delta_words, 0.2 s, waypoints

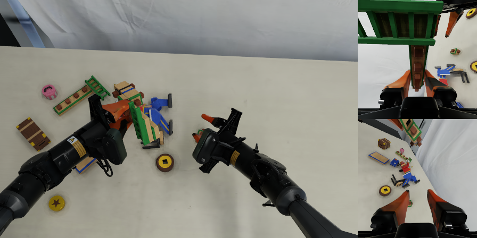R 58 785 379, -55 45 71, 45 -55 70, 45. L -115 709 385, 66 23 72, 12 91 -40, 31. Camera 989, 0 89 46, 100 0 0

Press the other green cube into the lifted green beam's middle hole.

R right 4 down 21 away 22 tipnear 9 cw 10 tipleft 3 open 1 L left 3 up 10 away 1 tipaway 1 close 31
